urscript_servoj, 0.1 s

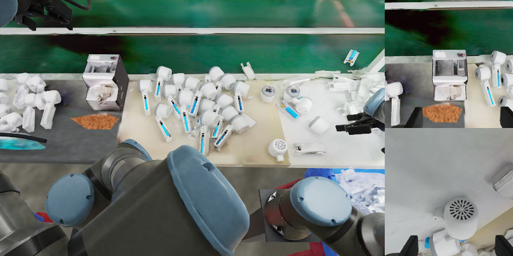R joints -134 -94 -135 -45 131 101, 296 -527 83, 38 51 -77, -61 77 21, 87. L joints -46 -53 -111 -86 71 41, 370 350 413, 48 -2 -88, -1 -100 2, 88. Camera -118 6 753, 51 0 -86, 0 -100 0
servoj([-2.3322, -1.6463, -2.3551, -0.7843, 2.2797, 1.7639]) # right
rq_move(1) # right
servoj([-0.8027, -0.9289, -1.9340, -1.5057, 1.2446, 0.7073]) # left
rq_move(0) # left

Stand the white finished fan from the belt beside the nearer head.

servoj([-2.3351, -1.7103, -2.3675, -0.7316, 2.3288, 1.7512]) # right
